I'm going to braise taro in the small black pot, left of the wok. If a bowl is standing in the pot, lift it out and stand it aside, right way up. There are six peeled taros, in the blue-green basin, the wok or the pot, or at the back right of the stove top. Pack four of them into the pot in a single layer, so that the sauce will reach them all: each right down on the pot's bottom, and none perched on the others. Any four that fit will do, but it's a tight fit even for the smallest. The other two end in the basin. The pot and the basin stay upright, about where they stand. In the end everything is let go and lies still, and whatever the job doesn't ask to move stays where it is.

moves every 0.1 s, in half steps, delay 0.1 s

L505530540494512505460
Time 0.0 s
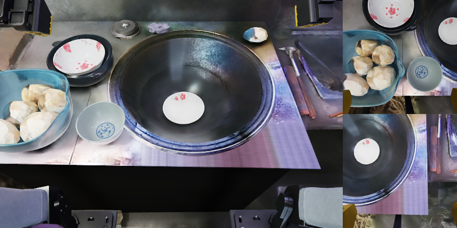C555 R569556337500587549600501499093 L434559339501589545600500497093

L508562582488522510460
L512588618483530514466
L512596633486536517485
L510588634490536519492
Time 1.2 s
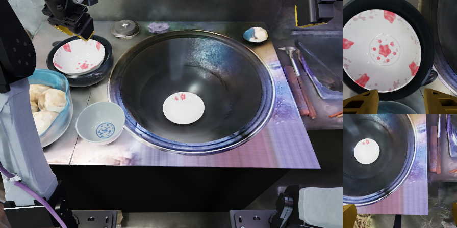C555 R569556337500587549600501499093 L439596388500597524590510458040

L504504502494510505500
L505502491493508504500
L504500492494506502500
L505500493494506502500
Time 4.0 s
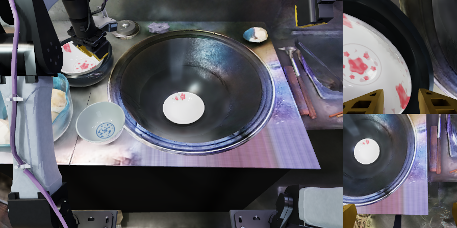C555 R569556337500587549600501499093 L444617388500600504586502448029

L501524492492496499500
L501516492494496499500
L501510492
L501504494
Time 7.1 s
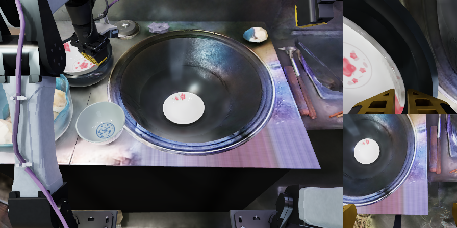C555 R569556337500587549600501499093 L444621386499600499587500450008

L502504499
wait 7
L502490499509502514493
L503478497516502528493
L502466496523500540493
L498450501530498545493
L497434503534496547493
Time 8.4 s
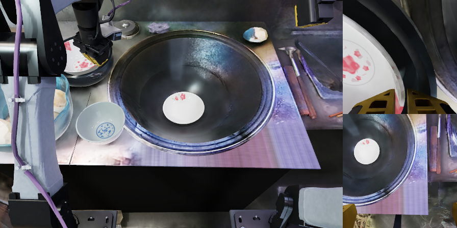C555 R569556337500587549600501499093 L444621386486599505584514448007

L498418501535496549494
L498386501529496535494
L501354502525496524495
L476340515522506511495
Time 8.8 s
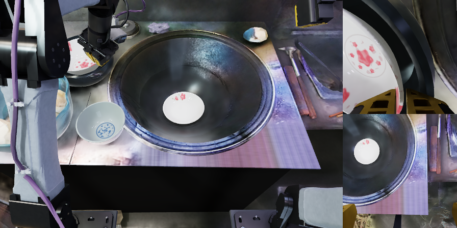C555 R569556337500587549600501499093 L445619386468594512579533448005

L468350518523504509495
L444356526522512505495
L421384527518520503495
L403398536518530500495
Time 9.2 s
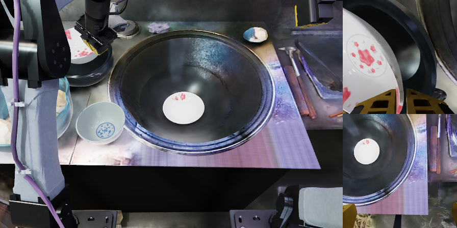C555 R569556337500587549600501499093 L444610388469594516576534444005

L411414540521530501495
L420418551526536500495
L422420565531542500495
L425422570536538499495
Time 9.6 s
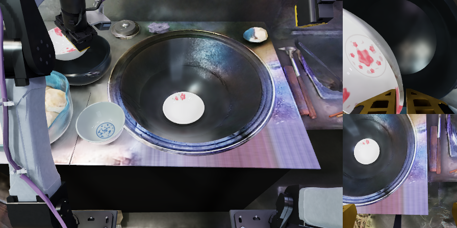C555 R569556337500587549600501499093 L432608389475596515568528432005

L414426582540538501495
L409430588542540504495
L420432585544536505495
L414438590546538509495
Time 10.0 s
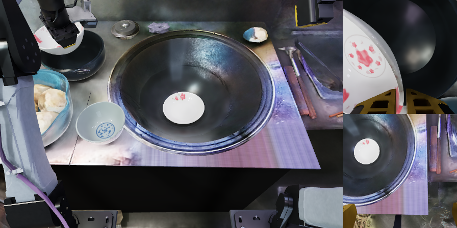C555 R569556337500587549600501499093 L423607393484596521555526421005

L407442595546540511495
L419440588545534510495
L413442593547534513495
L408442592548538514495
